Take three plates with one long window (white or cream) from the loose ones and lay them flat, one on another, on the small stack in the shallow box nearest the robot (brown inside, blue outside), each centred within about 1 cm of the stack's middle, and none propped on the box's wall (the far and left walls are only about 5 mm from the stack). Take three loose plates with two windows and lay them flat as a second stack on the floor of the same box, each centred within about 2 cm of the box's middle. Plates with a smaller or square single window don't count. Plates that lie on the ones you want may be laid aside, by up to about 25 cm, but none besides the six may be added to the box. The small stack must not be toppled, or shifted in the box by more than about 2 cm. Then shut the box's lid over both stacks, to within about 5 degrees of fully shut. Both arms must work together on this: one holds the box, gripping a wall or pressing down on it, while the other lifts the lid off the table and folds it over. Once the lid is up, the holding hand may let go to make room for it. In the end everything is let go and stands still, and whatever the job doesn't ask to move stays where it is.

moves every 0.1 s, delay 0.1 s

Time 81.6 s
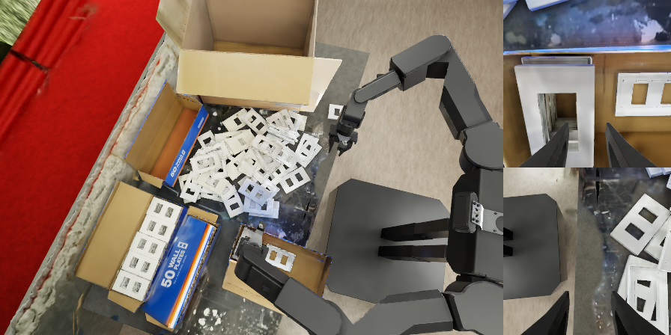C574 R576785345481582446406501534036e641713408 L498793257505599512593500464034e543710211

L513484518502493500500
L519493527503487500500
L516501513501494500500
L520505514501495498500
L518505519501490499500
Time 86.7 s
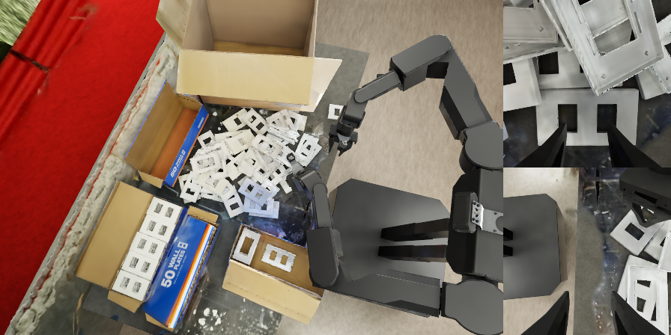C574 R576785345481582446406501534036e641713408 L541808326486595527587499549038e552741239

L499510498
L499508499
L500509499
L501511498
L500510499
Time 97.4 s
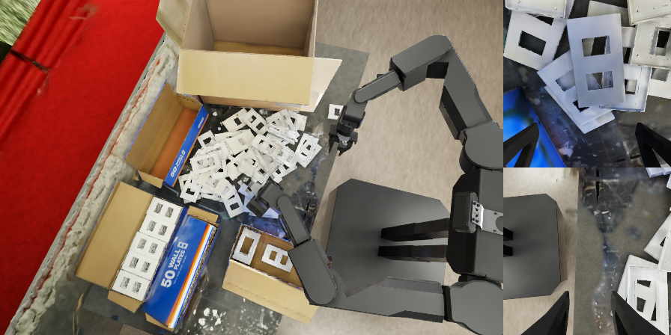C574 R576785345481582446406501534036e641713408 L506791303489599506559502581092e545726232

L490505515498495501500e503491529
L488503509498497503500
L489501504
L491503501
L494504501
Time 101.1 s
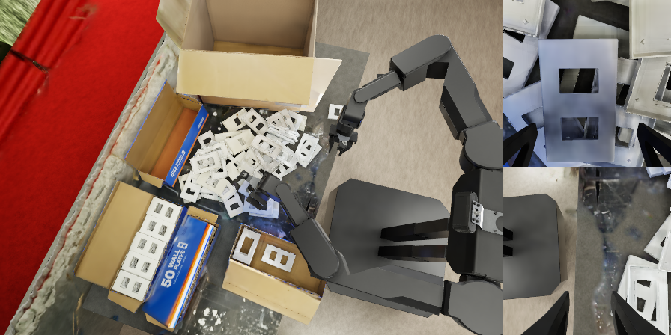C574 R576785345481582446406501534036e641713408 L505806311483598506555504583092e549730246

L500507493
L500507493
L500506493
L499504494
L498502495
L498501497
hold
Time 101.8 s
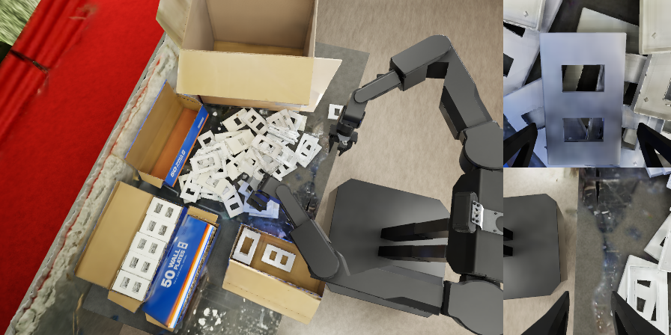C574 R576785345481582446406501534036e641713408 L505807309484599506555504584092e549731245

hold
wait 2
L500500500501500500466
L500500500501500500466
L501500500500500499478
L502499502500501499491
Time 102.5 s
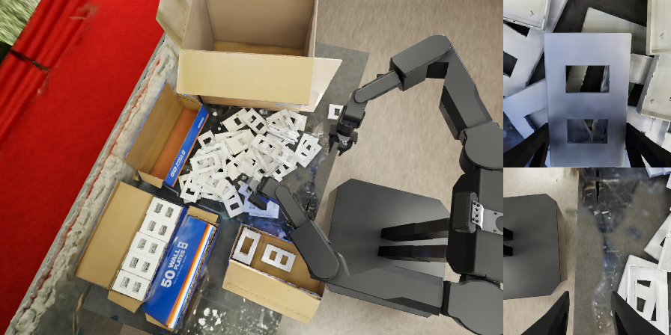C574 R576785345481582446406501534036e641713408 L504808308484599505554504584067e549731245

L501499503501500500492
L501499502501500500492
L502484502
L501470502
L499452501
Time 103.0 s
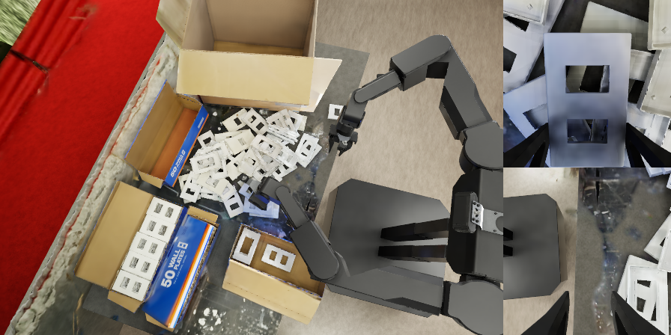C574 R576785345481582446406501534036e641713408 L506806307486599504554504584067e548729242

L496439501502501502490
L502448491503501503490
L508462482504500503490
L515482471503499501490
L516491470503499502490
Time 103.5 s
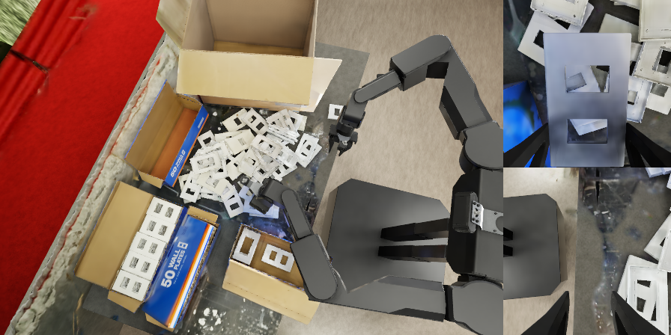C574 R576785345481582446406501534036e641713408 L507787298483598505549505587067e544722230

L518494472503500502490
L515497483
L514498482503501501490
L514497477503499502490
L516498466503498501490
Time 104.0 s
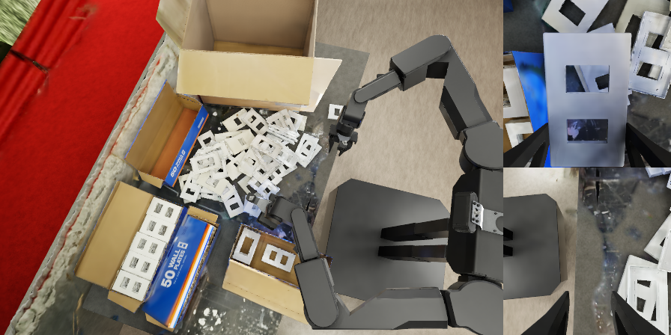C574 R576785345481582446406501534036e641713408 L512787287481598507547503588067e544723215

L512499476
L513497480502500501490
L514496477503499502490
L517498468503498502490
L512499474
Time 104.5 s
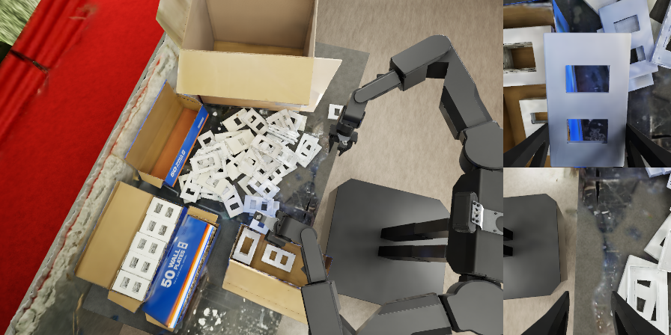C574 R576785345481582446406501534036e641713408 L518788269478597508540502591067e548724198

L513498479502499501490
L513495477503499502490
L516498467503498502490
L511499473502498501490
L513498478
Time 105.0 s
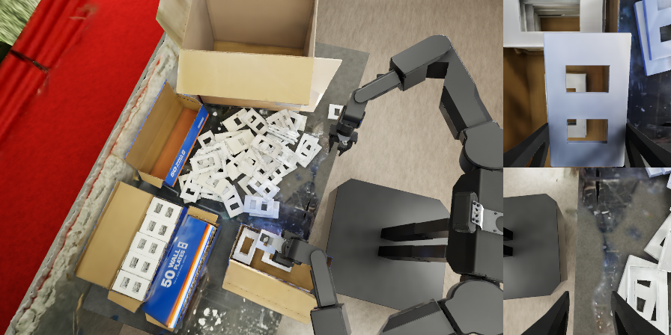C574 R576785345481582446406501534036e641713408 L523789255477597508536501593067e554726183

L513497476
L511499478
L508511484
L507520493
L508529496
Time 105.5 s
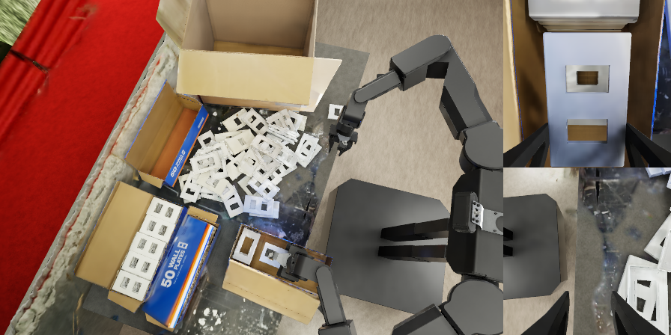C574 R576785345481582446406501534036e641713408 L526791247475596510537500593067e559726175

L503528494
L497522497
L496518500e504515503
L498514501e504514503
L500512505
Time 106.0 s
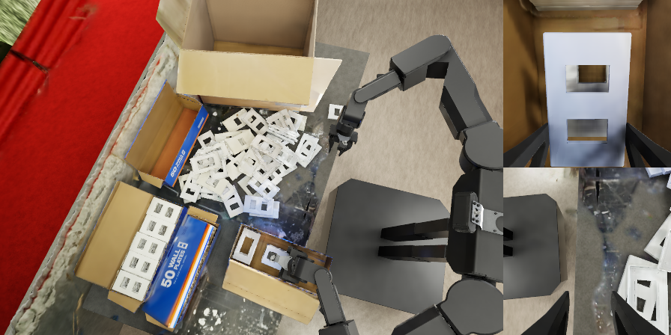C574 R576785345481582446406501534036e641713408 L528803244476597509537500593067e562733173

L499508508
L497506508
L498507507
L498507506
L499507507
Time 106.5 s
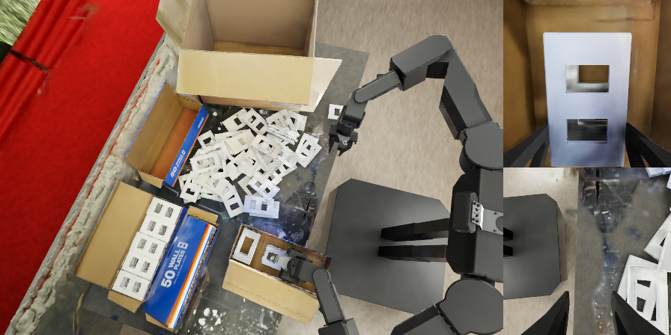C574 R576785345481582446406501534036e641713408 L528808244476597509537500593067e563736174

L498505507
L499502508
L498500508
L498499508
L498499507
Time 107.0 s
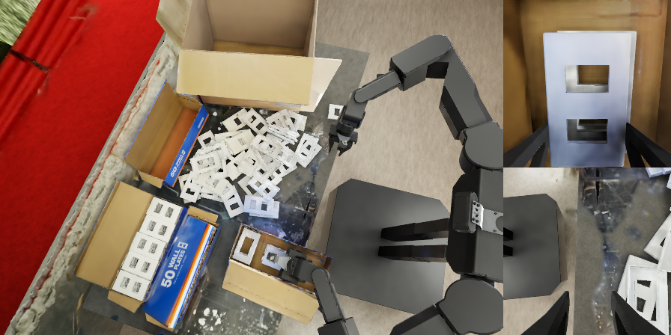C574 R576785345481582446406501534036e641713408 L528810244477597509537500593067e563737174

L499499507
L499499507
L499499506
L499499503
hold
hold
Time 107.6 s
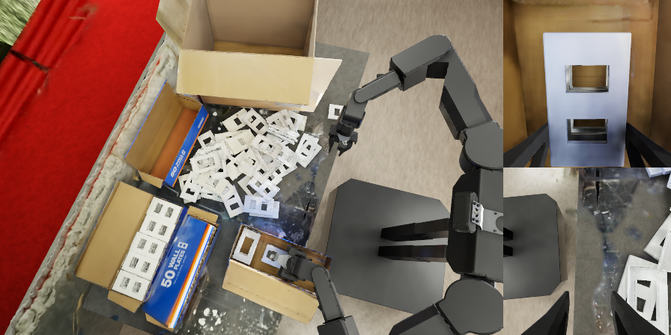C574 R576785345481582446406501534036e641713408 L528810246476597510537499593067e562738175

hold
L500500500500500500516
L500500500500500500516
L500500500500500500512
hold
hold
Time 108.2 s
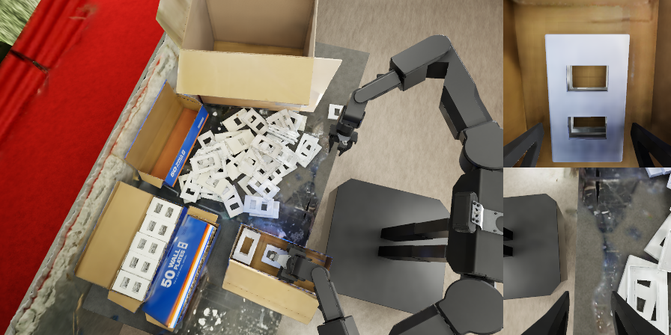C574 R576785345481582446406501534036e641713408 L528810246476597510537499593081e562737175

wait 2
R499500489 L500486500
R498500479 L500472500
R501499467 L498459501
R500498460498497500500 L498453500501501503500
R502499464498497499500 L500460494
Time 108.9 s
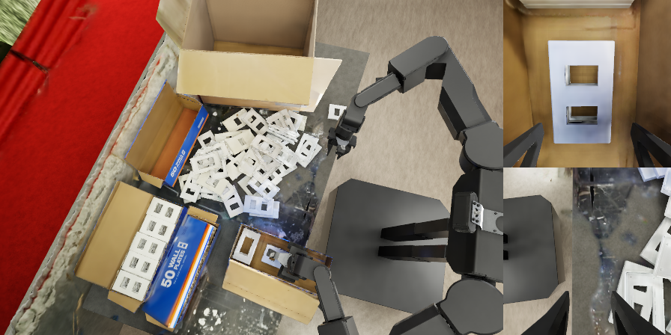C574 R573784338478583448407498537036e638714407 L528799246477597510536499593081e561733174

R504501462498496499500 L504469492501501503500
R502502458499497499500 L509475489502502504500
R504501461498497499500 L508482488502501504500e511494482
R506500460497496499500 L510486485504501508488e518500477
R504501461 L516493483506501511488
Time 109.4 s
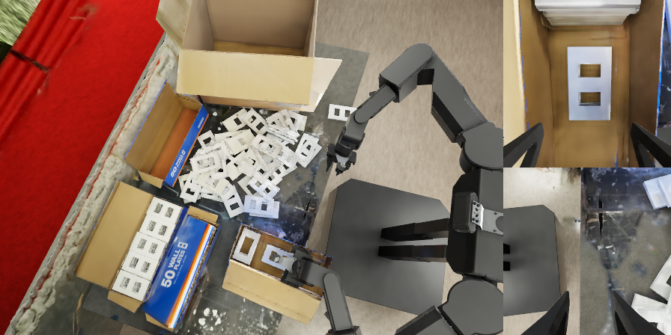C574 R572784325478583448407498536036e630719404 L529788244469594513537499593078e563728169

R504501463498497499500e481520489 L522500480503501507493
R505500459498496499500e480522487 L523500480503502508490
R502499461 L521498481506503513490
R500496464498497501500 L525503477504502507494
R503496461497496500500 L526505475503501507490
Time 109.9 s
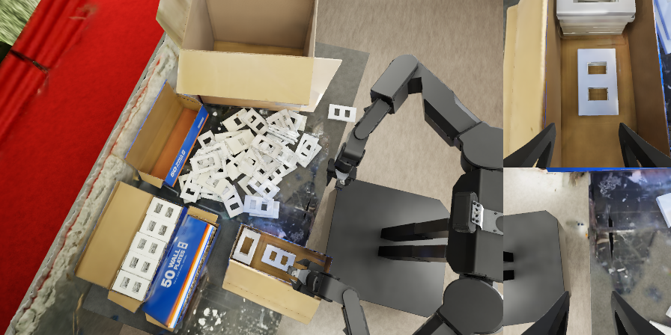C574 R572785310480583448407500536036e621726399 L536789236452585521539499592058e574730157

R501500462 L521498479506502513490
R502499464498497500500 L524503478504501507494
R504498461498496500500 L525505476503501506490
R502500463 L521498479506502512490
R503500464e481521478 L523503476503501507494
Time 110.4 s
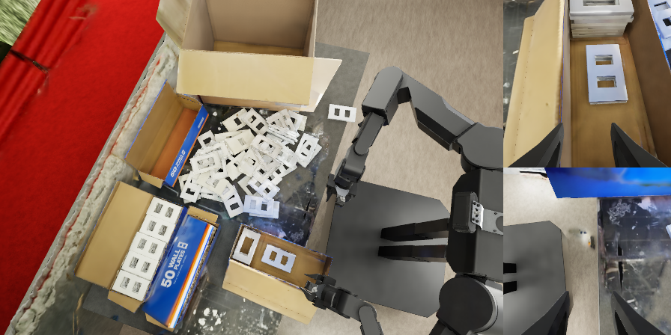C574 R570784296480583448407500536036e611732391 L542789228435569531542498591040e587729147

R504499462498497500500e481523476 L524506475502501506490
R502499462 L520499479506501512490
R500496465 L524506475502500506494
R501497463498497500500 L522507476501501506489
R500501465 L518503478505501511489
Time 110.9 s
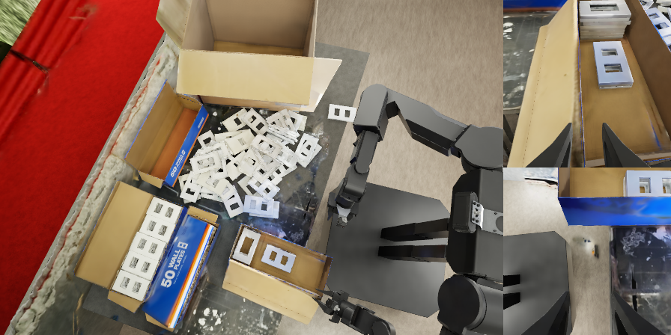C574 R570784279481583447406500534036e600741379 L552788220423549540545497589022e598723140

R501501467 L520511474501500506495e513490493
R501501464 L518516473499500505492
R499503465 L513507478503500512492
R500503468e488517470 L510508478501500509500
R502502465e489518468 L513515479499500505495
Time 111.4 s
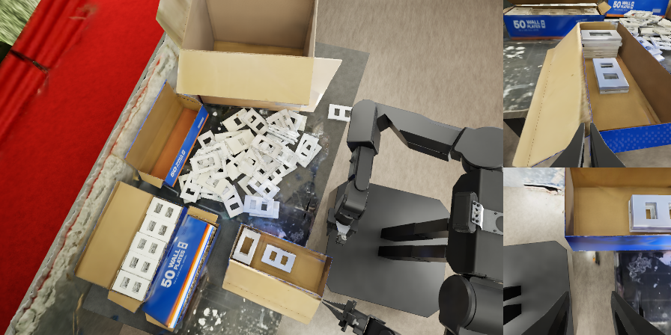C574 R569784265480582447406500534036e593745368 L559791212416532544545497589005e602722138

R499504465 L513515480500501506495
R496500469 L513517483500501503500
R499502471 L511527486
R498508474 L511535491
R497515473 L506543497
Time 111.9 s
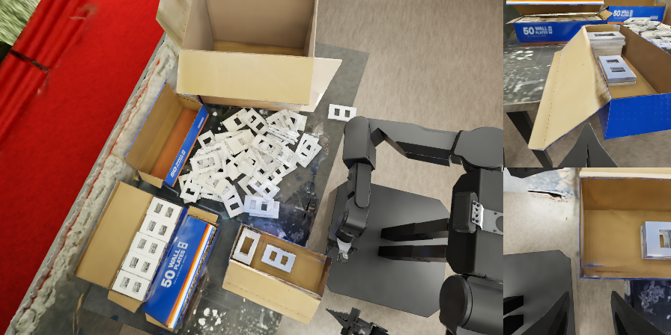C574 R568784252481582446406500534036e588750356 L562797206414523545546499589000e603725138

R500518472 L500542499498499497500
R500515485 L496526500
R499516489 L488513504
R499515489 L482506507
R500516487 L479504509
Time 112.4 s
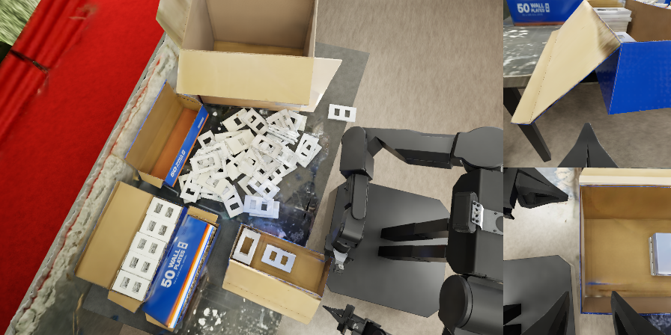C574 R566790244480582446406500534036e587753348 L561811206414526544546499589000e604735141

R502511489 L486502507
R501509492e503509491 L488500505
R501509492 L488499504
R501509492 L487498505
R499506493 L488497505
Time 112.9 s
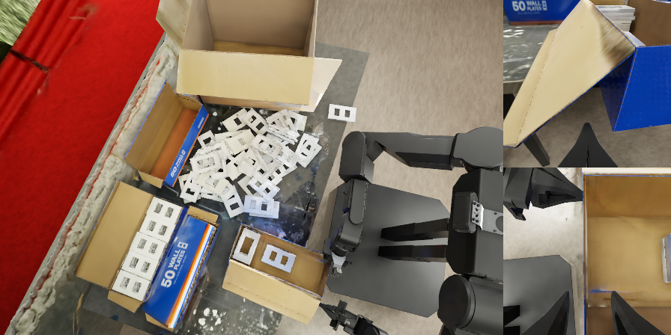C574 R566796242482583447406501534036e587756345 L555813209414526544546499589000e602738143

R500505493 L489497504e502503501
R501506492 L489497504e502503500
R501506492 L491499502
R502505493 L498503502
R503504495 L498501502
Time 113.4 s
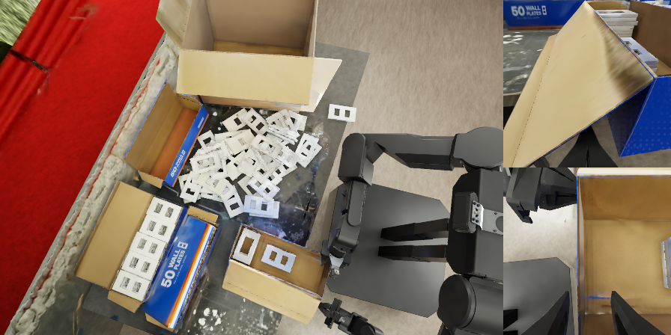C574 R565798241481582446406500534036e587757344 L551812211414525544546500589000e602739143

R503504495
R503503496
R503503496
R503503496
R503503496
R502502498
hold
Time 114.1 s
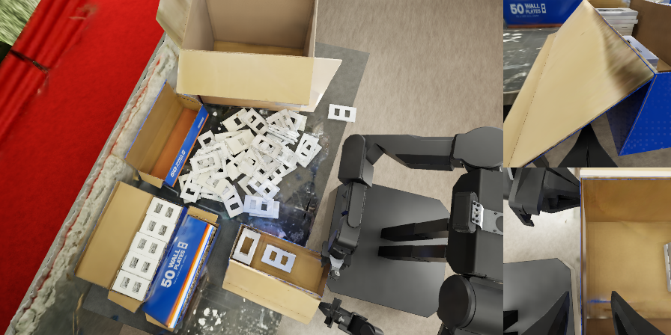C574 R565798240481582446406500534036e587757343 L551812211414526544546499589000e602740143

hold
hold
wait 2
R504500499
R507500498
R507500498500500500464
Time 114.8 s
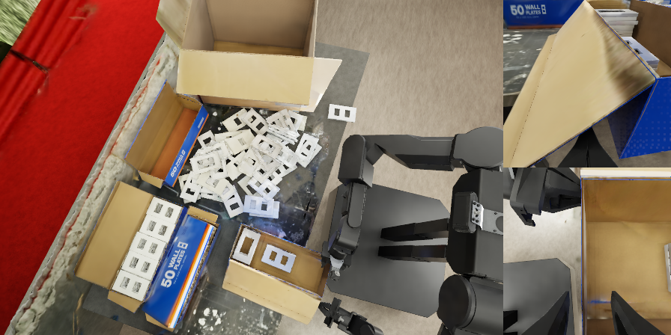C574 R565798239481582446406500534036e587757342 L551812211414525544546499589000e602740143

R507501498500499500464
R507501498500499499479
R503499500
hold
hold
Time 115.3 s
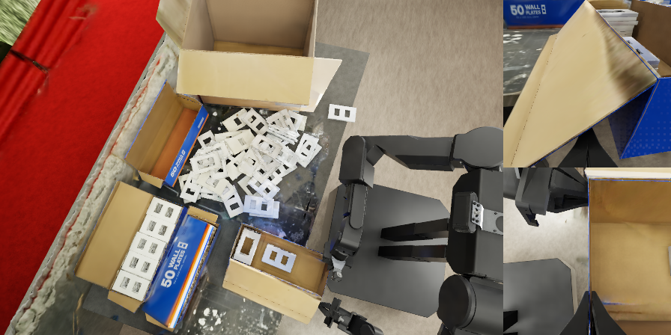C574 R567799239480582446406500534002e588758342 L551812211414525544546499589000e602740143

L498499496
L496499492
L493496483
L490493476
L487486469497499502500
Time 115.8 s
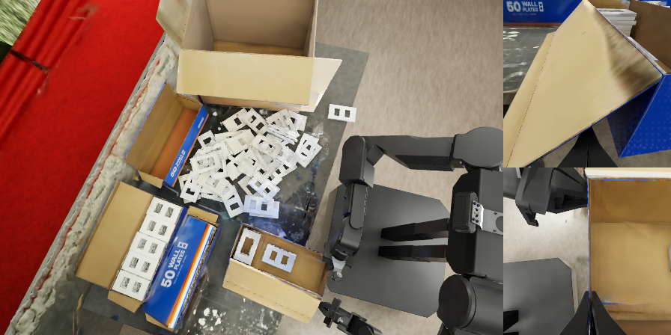C574 R567799239481582447406500534002e588758342 L551812210415526546547496588000e602737143

L486483467497499502500
L485475467497499501500
L484469467497499501500
L488473477498499502500
L492468488
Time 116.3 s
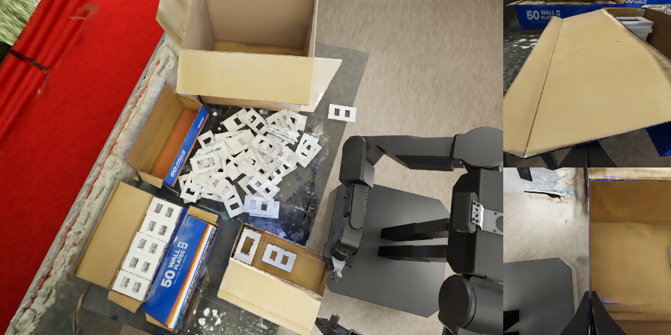C574 R567799239481582447406500534002e588758342 L545803196415527545547501588000e602724139

L496462495
L496461495
L498460500
L501460508
L502461511
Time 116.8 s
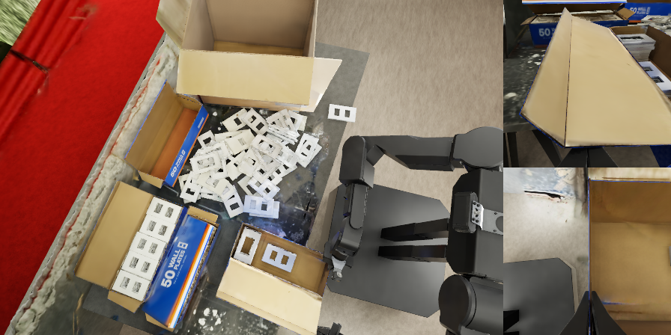C574 R567799239481582447406500534002e588758342 L545790195414527544546500589000e602712137

L504462515
L507464521
L508467522
L510471526
L511474528
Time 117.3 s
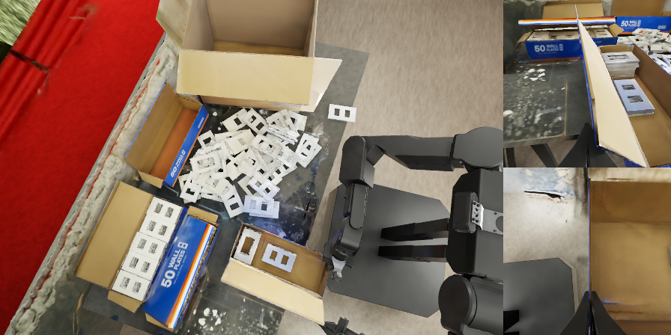C574 R567799239481582447406500534002e588758342 L547778202414526544546501589000e602705136

L513476534503502500500
L513479535504502501500
L512488531504501500500
L512492529504502500500
R500500500500500500529 L510493522503502500500
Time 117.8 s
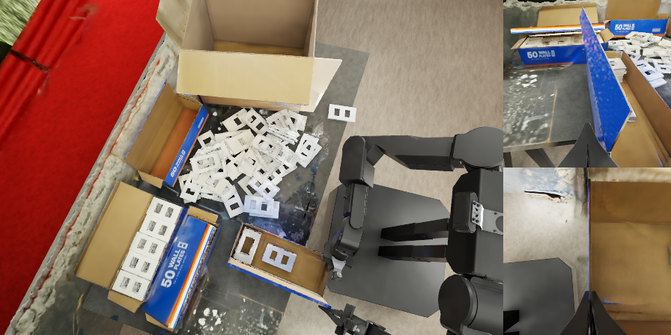C574 R567799239481582447406500534002e588758342 L551772213414526543545502589000e602709137

R499500500500500500529 L510496518
R499496502500500501522 L509498516
R497492505 L510499516e503519501
R500482511 L509499516e504520502
R502475517 L510502514
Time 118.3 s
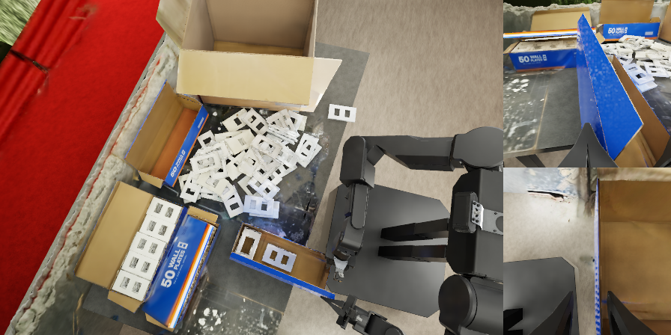C574 R570798240483583447406502533029e589758344 L553772220414525544546502589000e602719138

R504471524 L511502517
R506472528 L512504517
R506480523 L512504515502501498500
R507484524 L511505515
R509485529 L510507517
